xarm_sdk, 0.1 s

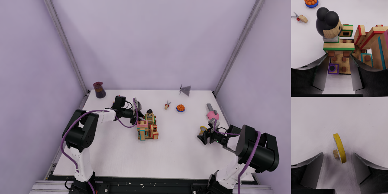R 326 -351 25, 74 54 -39, 59 -81 1, 68. L 382 44 100, 7 -95 -30, -100 -7 0, 45. Camera -126 16 825, 70 2 -71, 2 -100 -1
right.set_servo_cartesian([325.7, -350.8, 25.5, 178.6, -66.8, 37.5])
right.set_gripper_position(684)
left.set_servo_cartesian([382.1, 43.7, 99.5, -179.8, -72.6, -86.2])
left.set_gripper_position(449)

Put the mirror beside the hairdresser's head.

right.set_servo_cartesian([316.8, -346.0, 28.3, 182.0, -67.5, 40.2])
right.set_gripper_position(676)
left.set_servo_cartesian([382.3, 47.3, 82.7, -186.1, -70.2, -78.7])
left.set_gripper_position(0)
